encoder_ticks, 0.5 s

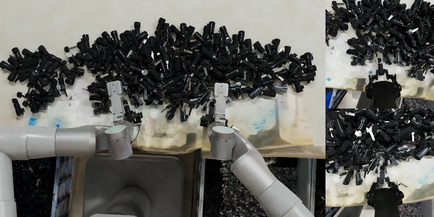R joints 37 71 -60 -116 121 35 -57, 375 -308 29, 34 -1 -94, -5 -100 0, 29. L joints -74 15 98 -100 -145 -15 80, 377 -27 38, 35 -1 -94, 21 -97 9, 29. Camera 299 -151 1292, 8 1 -100, 2 -100 -1
2472,2851,1360,727,3430,2448,1395,29,1201,2215,3165,911,398,1874,2954,29

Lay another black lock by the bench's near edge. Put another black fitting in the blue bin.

2472,2891,1372,678,3461,2440,1378,0,1147,2215,3184,865,360,1838,2954,0
